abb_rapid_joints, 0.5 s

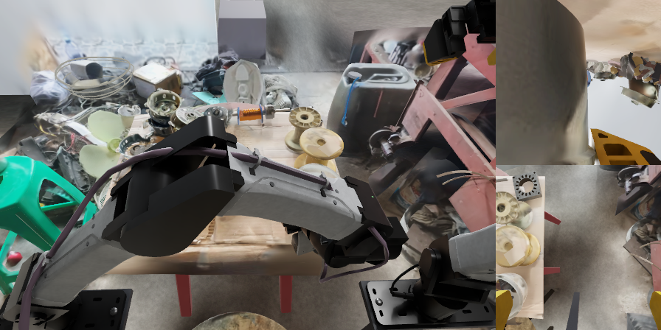R joints -12 77 99 -84 -6 -10, 275 -351 321, 48 1 -88, 1 -100 -1, 94. L joints -84 139 107 -72 -63 70, 195 -93 80, 88 21 -44, -26 96 -7, 10. Camera -150 11 551, 67 -3 -75, -4 -100 1
T_ROB_R: MoveAbsJ [-12.1,76.9,98.6,-83.8,-6.0,-10.5], vmax, fine, tool0;
T_ROB_R: g_MoveTo 94.0;
T_ROB_L: MoveAbsJ [-83.8,138.8,107.1,-72.3,-62.9,70.1], vmax, fine, tool0;
T_ROB_L: g_MoveTo 9.6;

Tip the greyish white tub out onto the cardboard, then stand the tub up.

T_ROB_L: MoveAbsJ [-83.7,137.5,106.6,-71.6,-63.9,69.9], vmax, fine, tool0;
T_ROB_L: g_MoveTo 0.0;
